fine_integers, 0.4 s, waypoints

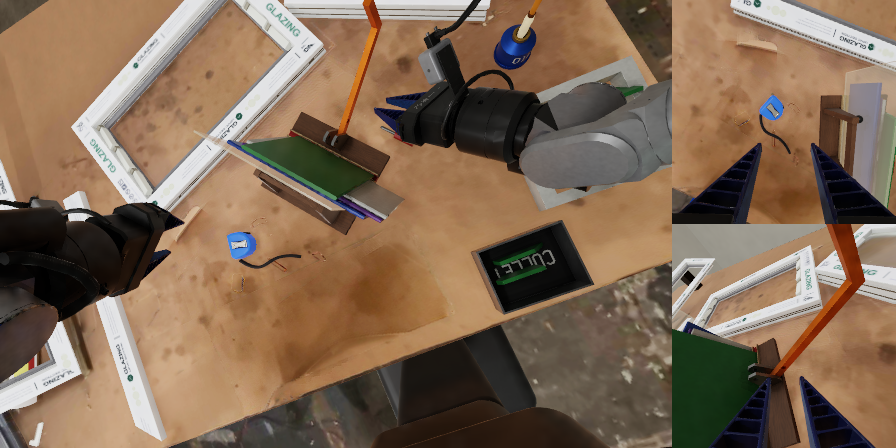R 500 -141 133, 73 55 -41, 38 -82 -43, 30. L 418 238 251, 27 6 -96, 58 -80 12, 51. Camera 258 -78 692, 16 17 -97, -39 -89 -22
50023,-14142,13348,-22311,-1755,-12245,3040,41820,23844,25127,29211,9737,4365,5103

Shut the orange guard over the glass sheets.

54760,-14687,12039,-22208,607,-11745,2941,41814,23844,25119,29214,9735,4371,5218
